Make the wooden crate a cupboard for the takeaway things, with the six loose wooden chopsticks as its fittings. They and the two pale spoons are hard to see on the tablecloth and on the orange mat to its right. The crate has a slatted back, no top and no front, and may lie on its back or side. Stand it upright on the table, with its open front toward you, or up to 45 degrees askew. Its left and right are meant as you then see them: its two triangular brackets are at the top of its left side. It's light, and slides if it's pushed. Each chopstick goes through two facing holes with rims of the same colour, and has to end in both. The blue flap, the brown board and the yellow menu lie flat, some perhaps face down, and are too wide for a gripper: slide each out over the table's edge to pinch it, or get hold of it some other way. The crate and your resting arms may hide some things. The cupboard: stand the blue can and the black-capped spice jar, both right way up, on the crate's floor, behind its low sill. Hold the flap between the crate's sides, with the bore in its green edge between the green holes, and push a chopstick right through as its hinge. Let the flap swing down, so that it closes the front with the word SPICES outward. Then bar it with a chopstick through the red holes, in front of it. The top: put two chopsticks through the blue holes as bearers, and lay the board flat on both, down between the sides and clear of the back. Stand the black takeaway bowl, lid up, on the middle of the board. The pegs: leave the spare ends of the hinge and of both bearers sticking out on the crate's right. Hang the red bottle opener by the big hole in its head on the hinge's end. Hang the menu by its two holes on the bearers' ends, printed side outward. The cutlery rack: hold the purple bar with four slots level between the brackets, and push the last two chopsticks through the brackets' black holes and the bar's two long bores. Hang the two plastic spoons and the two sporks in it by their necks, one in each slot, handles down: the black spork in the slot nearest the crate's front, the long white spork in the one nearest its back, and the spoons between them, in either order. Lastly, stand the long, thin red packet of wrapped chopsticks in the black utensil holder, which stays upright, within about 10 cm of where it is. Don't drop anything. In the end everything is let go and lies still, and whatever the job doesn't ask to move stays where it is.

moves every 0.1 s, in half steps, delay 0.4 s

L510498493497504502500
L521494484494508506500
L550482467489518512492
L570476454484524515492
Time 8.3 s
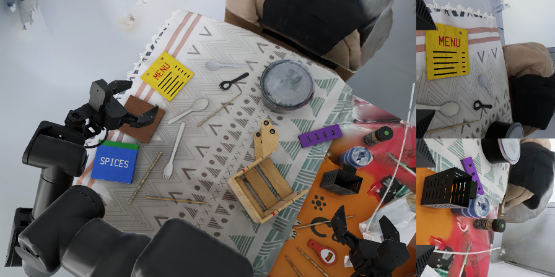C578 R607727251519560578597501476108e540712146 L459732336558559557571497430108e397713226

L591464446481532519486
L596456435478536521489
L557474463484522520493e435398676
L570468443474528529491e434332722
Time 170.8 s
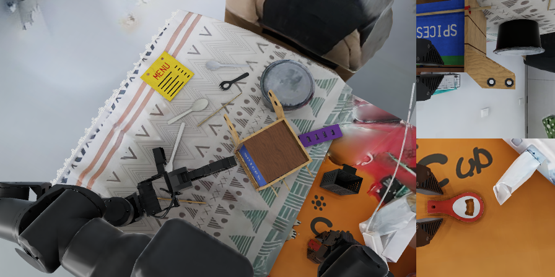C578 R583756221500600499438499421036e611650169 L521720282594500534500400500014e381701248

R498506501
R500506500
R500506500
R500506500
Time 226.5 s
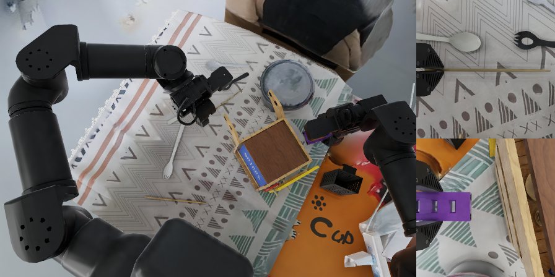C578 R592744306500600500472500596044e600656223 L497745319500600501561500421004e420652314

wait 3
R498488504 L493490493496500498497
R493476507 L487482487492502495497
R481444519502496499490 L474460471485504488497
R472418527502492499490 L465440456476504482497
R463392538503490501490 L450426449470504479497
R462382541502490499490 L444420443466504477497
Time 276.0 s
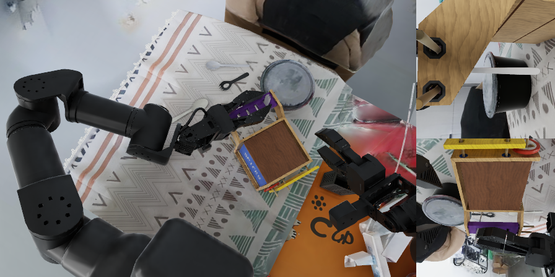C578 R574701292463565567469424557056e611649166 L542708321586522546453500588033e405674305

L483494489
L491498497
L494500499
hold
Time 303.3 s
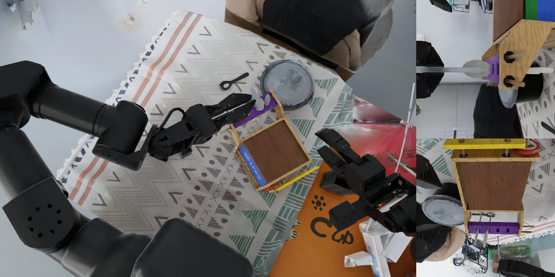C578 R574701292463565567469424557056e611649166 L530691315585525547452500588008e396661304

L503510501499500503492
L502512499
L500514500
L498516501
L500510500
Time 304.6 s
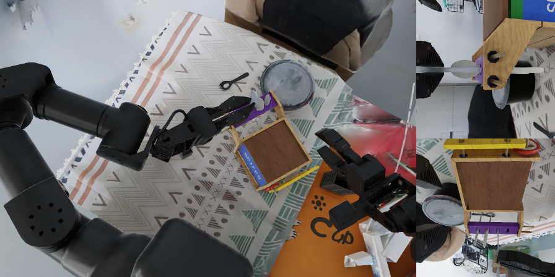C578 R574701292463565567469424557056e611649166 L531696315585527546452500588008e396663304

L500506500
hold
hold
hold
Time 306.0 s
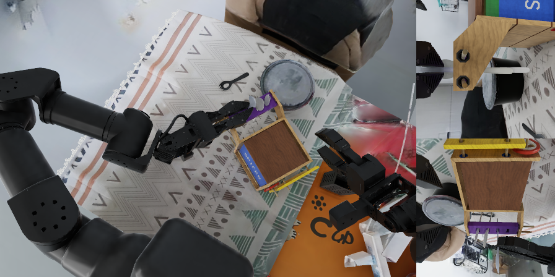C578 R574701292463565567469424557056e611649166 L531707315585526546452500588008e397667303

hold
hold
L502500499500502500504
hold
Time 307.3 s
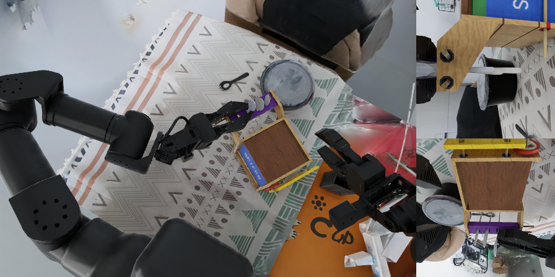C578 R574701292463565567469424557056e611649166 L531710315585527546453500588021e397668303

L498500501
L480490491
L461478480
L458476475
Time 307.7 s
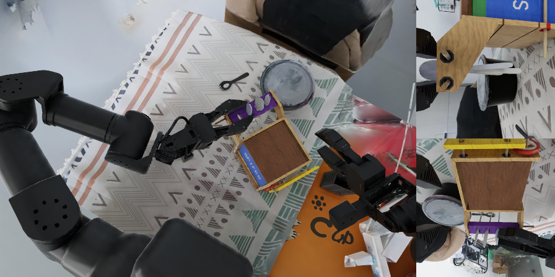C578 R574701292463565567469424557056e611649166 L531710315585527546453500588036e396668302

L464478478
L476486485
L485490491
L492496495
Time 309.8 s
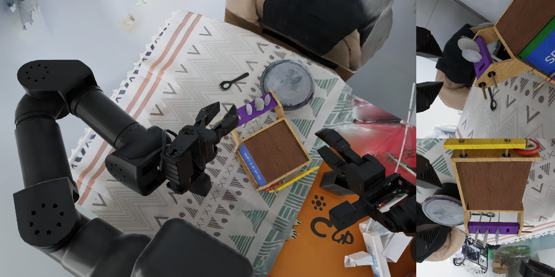C578 R574701292463565567469424557056e611649166 L516691310543559569411538523037e420657312

L486434516466438491500
L493444507466444491500
L493452504462446493500
L495450503464446492500
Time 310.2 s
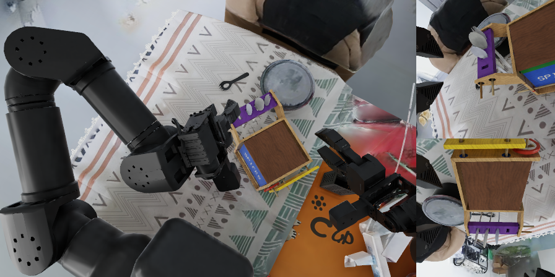C578 R574701292463565567469424557056e611649166 L510684312513579560412537471036e434625312

L495458508463446491500
L497464509466446491500
L500488519470450491500
L507510526476454489500
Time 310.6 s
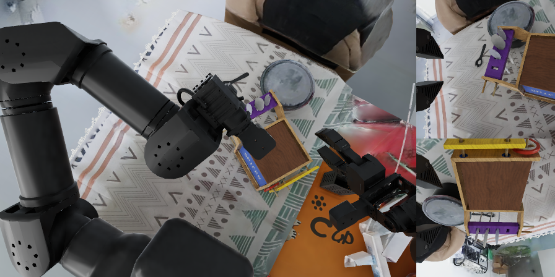C578 R574701292463565567469424557056e611649166 L507676312496592538433525430035e437615308

L512544537481454489495e515462476
L522558545486450485495e524472482
L530590561488448482495e528510503
L537616571491448479500
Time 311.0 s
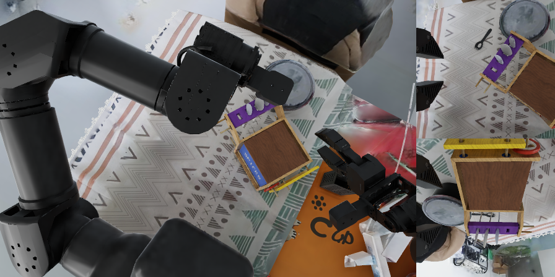C578 R574701292463565567469424557056e611649166 L507674315492599515461510409035e438611306

L541636578492448481500e532584541
L540644577494450483500e528602544
L538642573495454484500e522602538
L535632565495460484500
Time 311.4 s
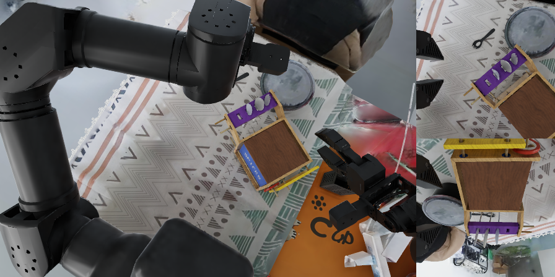C578 R574701292463565567469424557056e611649166 L511686325498600508485508401029e441613306

L531622563495464484500
L530618561496464486500
L529618560497464488495
L530620557497466488495
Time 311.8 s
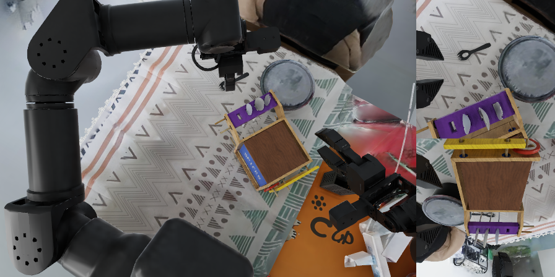C578 R574701292463565567469424557056e611649166 L519713340508599508516506402029e446630312

L521606544496474491500
L512594530496482493500
L507566515498490497500
L499548503
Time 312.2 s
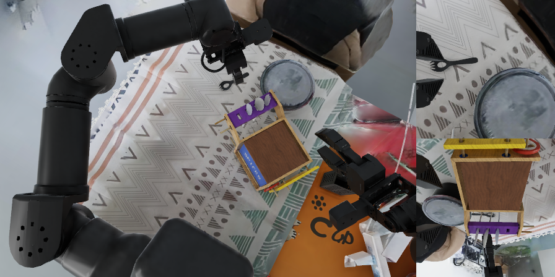C578 R574701292463565567469424557056e611649166 L526736353517598510541502409026e449645314

L502526499
L501518497
L502508499
L502504499
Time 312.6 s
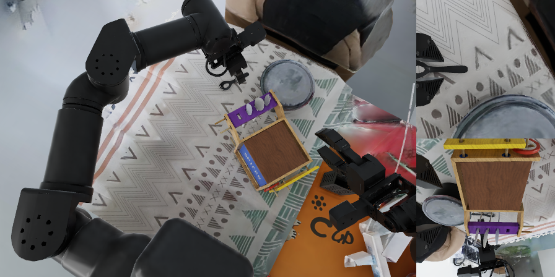C578 R574701292463565567469424557056e611649166 L527750357518598510548500412025e453654314

L502502499
hold
hold
L501504502
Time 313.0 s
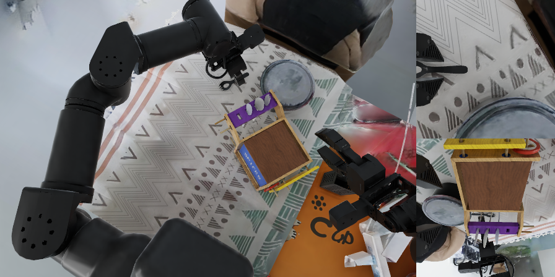C578 R574701292463565567469424557056e611649166 L527752357518598510548500412025e453655314

L502508503502498499500
L501512502
L502514496
L502512496
L502510499
L500510500
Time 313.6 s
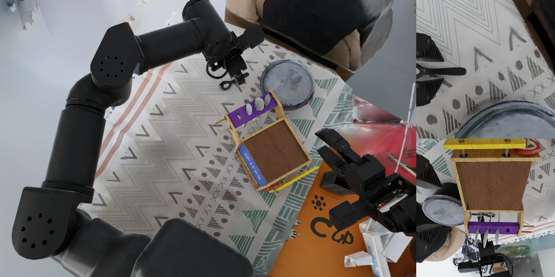C578 R574701292463565567469424557056e611649166 L527753358518598511549501413025e453656313

L500510500
L501508497
L501508497
L502506499
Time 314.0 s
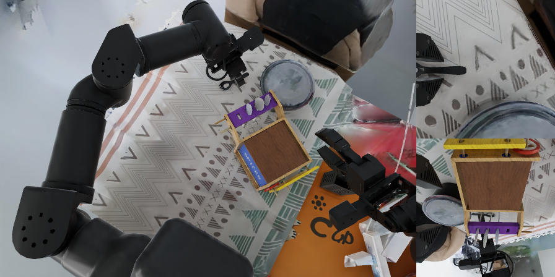C578 R574701292463565567469424557056e611649166 L528755358519598511549500413025e453657313

L502506499
L502506499
L500508500
L500508500
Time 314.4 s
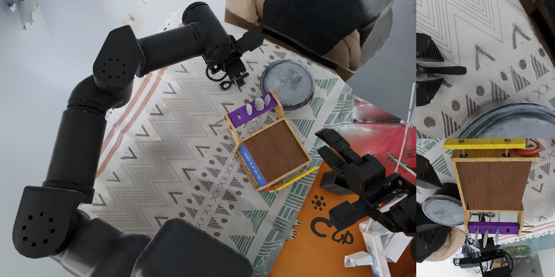C578 R574701292463565567469424557056e611649166 L527757357519598511549500413025e454658313

L502506499
L501508497
L500500500
hold
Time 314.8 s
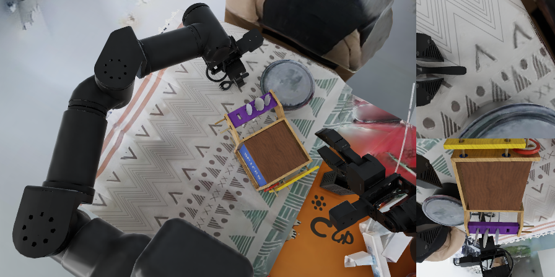C578 R574701292463565567469424557056e611649166 L527758358519598511549500413025e454658313

hold
hold
L500502500500500500475
L500502500500500500475
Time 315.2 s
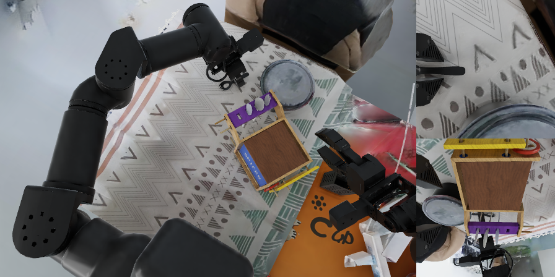C578 R574701292463565567469424557056e611649166 L528758358519598511549500413025e454658313

L500502500500500500483
L499502498500500500488
L499502498500500500488
L499502498500500500488
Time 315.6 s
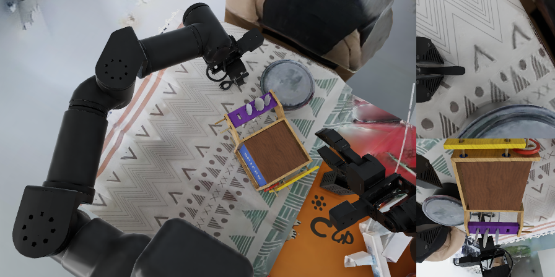C578 R574701292463565567469424557056e611649166 L528757358519598511549500413013e454658313

L499482498
L499464498
L504432502
L507410503
L508438505
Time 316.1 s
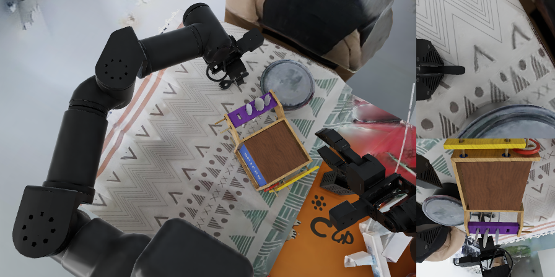C578 R574701292463565567469424557056e611649166 L527757358518598511549500413013e454657313

L507474503
hold
hold
hold
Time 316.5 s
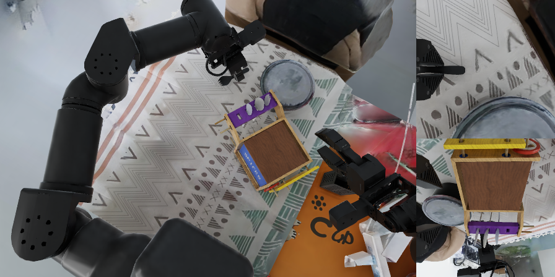C578 R574701292463565567469424557056e611649166 L528744358519598511549500413013e452653314

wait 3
L493492497504504500490
L484486494511508498490
L467468486524520496490
L455454474533532495490
L442438466542540494490
L436430460548544493490
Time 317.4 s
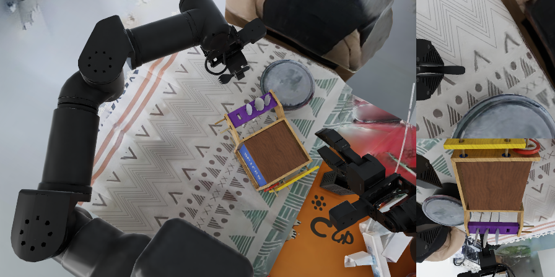C578 R574701292463565567469424557056e611649166 L525743358519597514547504412013e445651315

L432430454551546493490
L430434450549546495490
L431436449546546494490e356516432
L430436450546546494490e355528408
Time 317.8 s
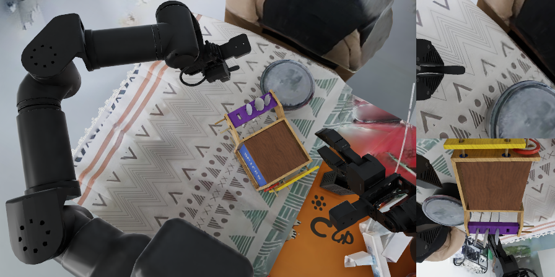C578 R574701292463565567469424557056e611649166 L513732354528589537525530408013e420648313

L433440448547544496490
L436444446547544498490
L448448446549544502490e391536354
L452452445552544507490e411520352
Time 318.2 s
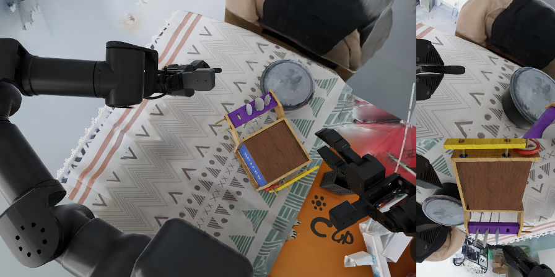C578 R574701292463565567469424557056e611649166 L498717348547570555498562422013e391650300

L467464442553544516490e441502383
L485474450550538518490e466488422
L512480459548534519490
L525484465549530523490
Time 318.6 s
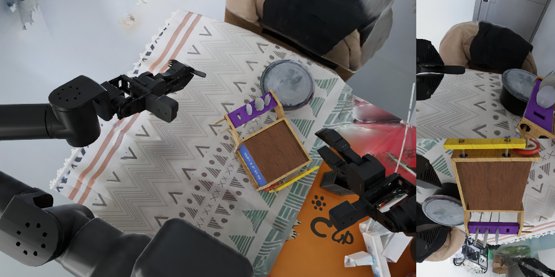C578 R574701292463565567469424557056e611649166 L489704340564549560480585452013e370655278

L546488461549530528490
L558492460550528529490
L562492460549526528490
L561494458549526528490
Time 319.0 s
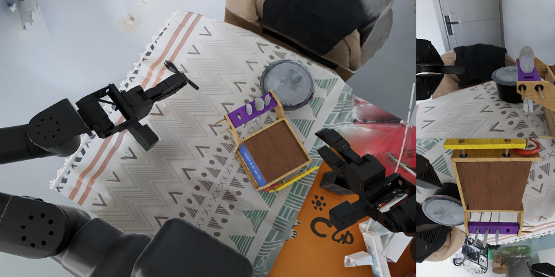C578 R574701292463565567469424557056e611649166 L489698332572536559459591495013e365654267

L560496461550528529490
L559498462550528529490
L558492467552526528490
L559490466552524528490
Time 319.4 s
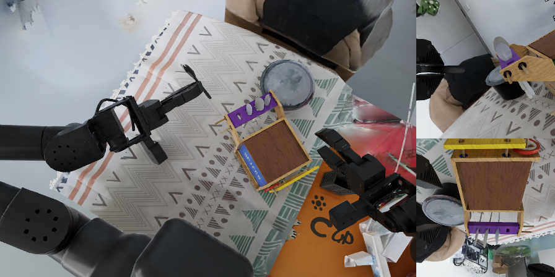C578 R574701292463565567469424557056e611649166 L501695325576529558444573538013e370655277

L561488470552524528490
L563486469553526530490
L551494476544522524490
L540502481537518517490e542516532
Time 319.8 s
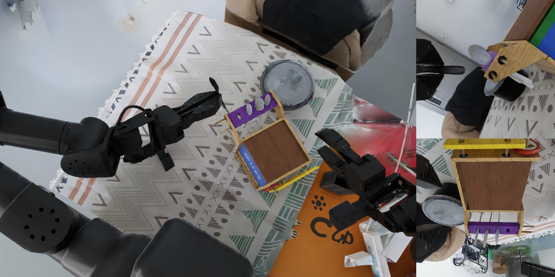C578 R574701292463565567469424557056e611649166 L513694317581526553441540571013e379657289

L521524491521508510490e523524514
L508536497505502504490
L501532502
L499522503
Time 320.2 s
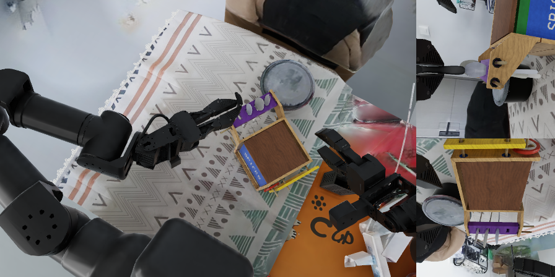C578 R574701292463565567469424557056e611649166 L523693312585524547451503587013e388658299

L500512500
L500508500
hold
hold
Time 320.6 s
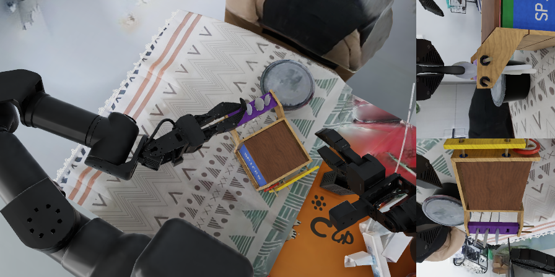C578 R574701292463565567469424557056e611649166 L524697312585524547451501587013e390661300

L500508500
L500512500498502501490
L500516500497502502490
L499512503
L498514501
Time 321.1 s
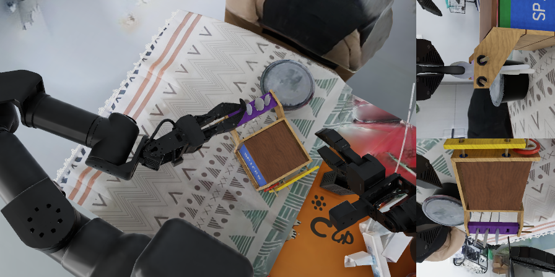C578 R574701292463565567469424557056e611649166 L524698312585524547451501587013e390662300

L500516500
L500518500
L500512500
L499510498
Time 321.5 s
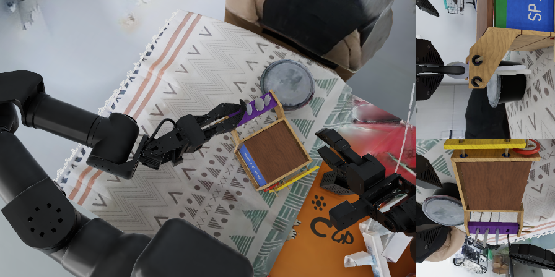C578 R574701292463565567469424557056e611649166 L524700312585525546452501588013e390662300

L500512500
L500516500
L500512500
L501512497
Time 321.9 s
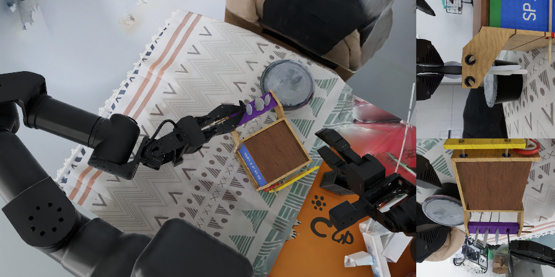C578 R574701292463565567469424557056e611649166 L524702312585525546452501588013e391663300

L502514499
L500516500
L498512501
L500506500
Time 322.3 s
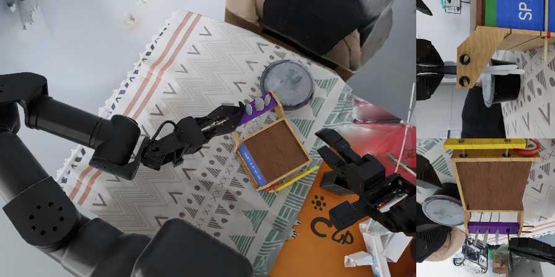C578 R574701292463565567469424557056e611649166 L524704311585525546452501588013e391664300

hold
hold
hold
L500504500
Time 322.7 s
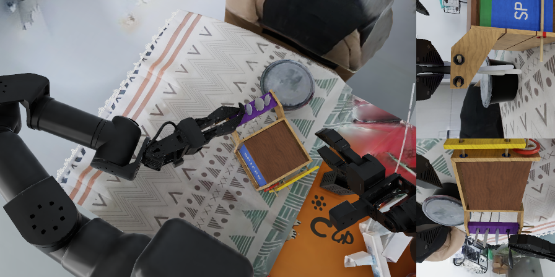C578 R574701292463565567469424557056e611649166 L524706312585525546452501588013e391664300

L499506498
L499510498
L499514498498500501490
L500512500
L500508500
L500506500
hold
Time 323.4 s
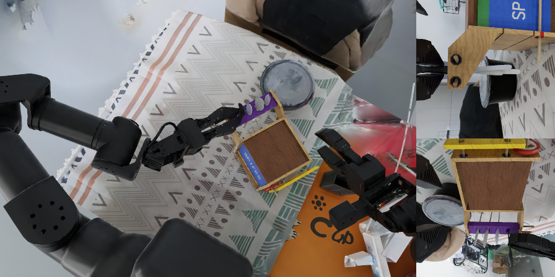C578 R574701292463565567469424557056e611649166 L524708311585525546452502588013e391665300

hold
hold
hold
L500500500
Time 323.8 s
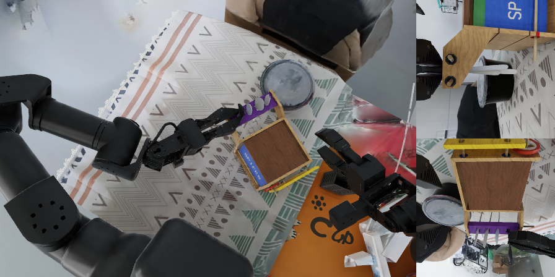C578 R574701292463565567469424557056e611649166 L524709312585526546452502588013e392665300

L500500500
L500500500500500500507
hold
L500500500500500500514
L500498500500500500506
L500500500500500500512
L500500500500500500508
L500500500500500500516
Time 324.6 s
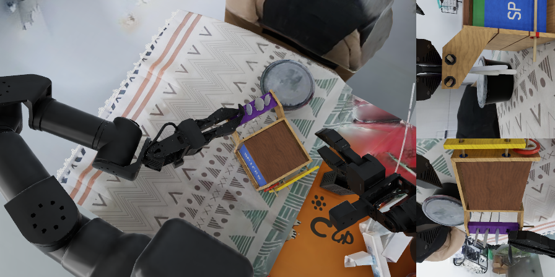C578 R574701292463565567469424557056e611649166 L524709311585526546452502588015e392665300

L500500500500500500512
L500500500500500500509
hold
L481490489
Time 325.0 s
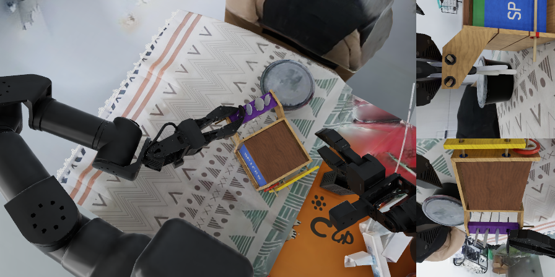C578 R574701292463565567469424557056e611649166 L524709311585526546452502588028e392665300

L461480477
L458478475
L464480478
L474484486
